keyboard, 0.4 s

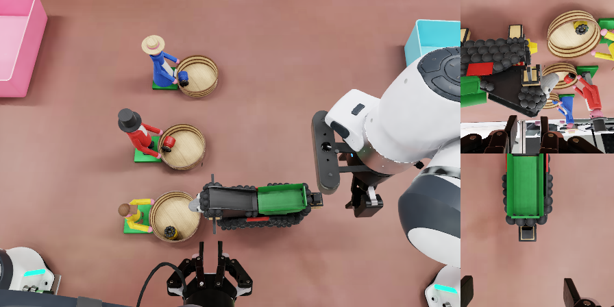R 207 629 185, -1 100 0, -3 0 100, 88. L -48 639 64, -5 64 76, -100 -7 -1, 24. Camera 896, -2 93 36, 100 2 0

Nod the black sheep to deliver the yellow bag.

L> w1 x1
